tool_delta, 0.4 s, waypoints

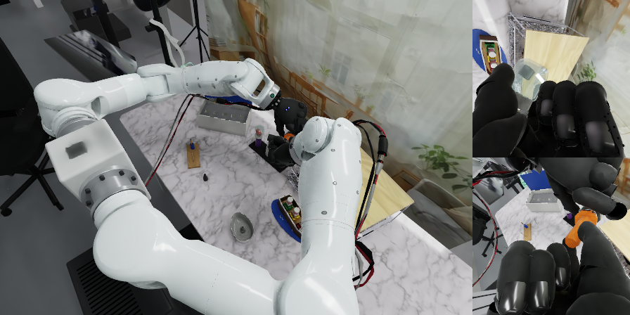R 151 584 488, 37 51 77, 75 -66 8, 14, tips 8 -129 190, 20 -144 183, 11 -119 114, 15 -111 103, 21 -115 96. L 187 635 575, 12 99 6, 96 -10 -26, 42, tips -35 128 204, -28 173 203, -11 118 119, -7 114 105, 2 117 92. Camera 964, 0 80 60, 100 0 0

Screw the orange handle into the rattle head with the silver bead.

R498498512500500500486t500500500i500500500r500500500l500500500 L500500500500500500458t500500500l500500500
